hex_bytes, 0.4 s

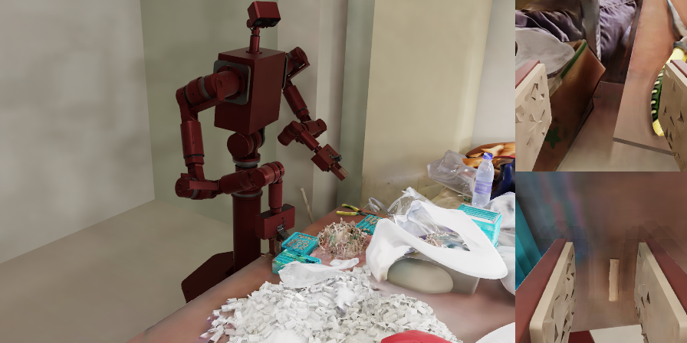R 60 833 1520, 1 100 0, -73 0 -68, 19. L 355 742 1988, 69 65 -31, -41 0 -91, 37. Base. Head -34 57. Camera 863, 0 34 94, 100 0 0

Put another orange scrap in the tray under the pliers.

7FF7FA8348038017F9C24800800800800800800817800800800800800
